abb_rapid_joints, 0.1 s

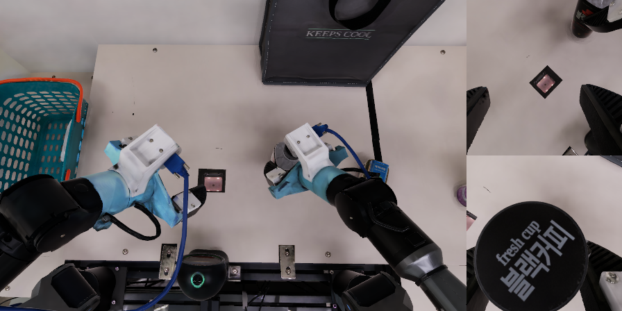R joints 24 70 -37 7 27 -11, 275 -139 247, 49 30 -82, 52 -85 0, 66. L joints -43 66 -59 -1 55 3, 223 79 347, 38 -39 -84, -72 -70 0, 92. Camera 111 -27 840, 28 1 -96, 1 -100 -1
T_ROB_R: MoveAbsJ [24.4,70.3,-37.2,7.1,26.9,-10.8], vmax, fine, tool0;
T_ROB_R: g_MoveTo 65.6;
T_ROB_L: MoveAbsJ [-43.0,66.1,-59.5,-1.2,55.2,3.4], vmax, fine, tool0;
T_ROB_L: g_MoveTo 92.0;

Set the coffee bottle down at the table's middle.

T_ROB_R: MoveAbsJ [24.8,70.9,-34.5,8.7,22.6,-12.5], vmax, fine, tool0;
T_ROB_R: g_MoveTo 25.5;
T_ROB_L: g_MoveTo 92.8;
